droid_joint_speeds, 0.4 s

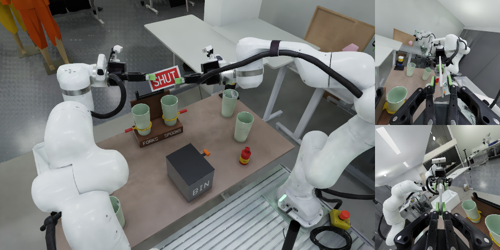R joints 41 -22 -13 -131 104 141 -86, 492 -49 437, 38 92 -8, 79 -37 -49, 7. L joints 0 25 -14 -74 -77 76 73, 544 34 455, -47 -88 -7, -78 38 50, 34. Camera -182 337 982, 59 -38 -72, -54 -84 1

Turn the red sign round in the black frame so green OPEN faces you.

[0.01, 0.01, -0.01, 0.01, 0.00, 0.00, 0.00, 1.00, 0.03, 0.04, 0.01, 0.06, 0.01, -0.04, -0.02, 0.59]
